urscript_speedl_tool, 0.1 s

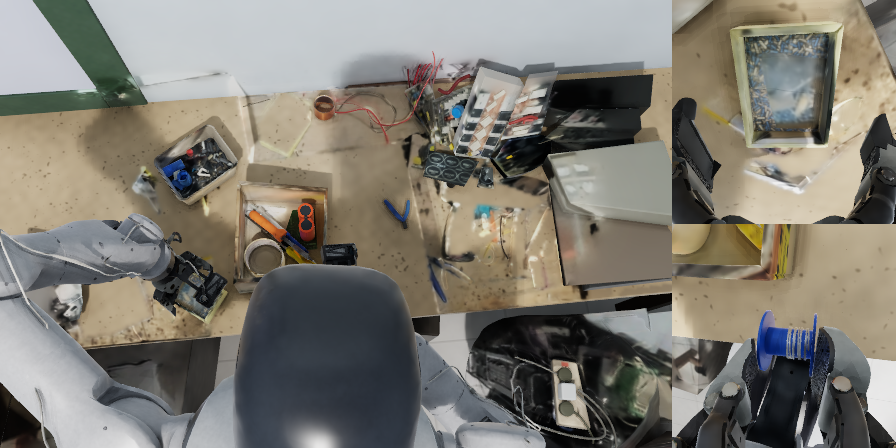R 14 1200 227, -24 90 36, 97 20 13, 41. L -307 1238 247, 22 97 -13, -51 0 -86, 109. Camera 1306, 1 95 31, 100 -1 0

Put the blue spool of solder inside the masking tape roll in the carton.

speedl(in_tool([0.084, -0.042, -0.093, 0.29, -0.19, -1.18]), a=5) # right
rq_move(255) # right
speedl(in_tool([0.000, 0.000, 0.000, 0.00, 0.00, 0.00]), a=5) # left
rq_move(24) # left
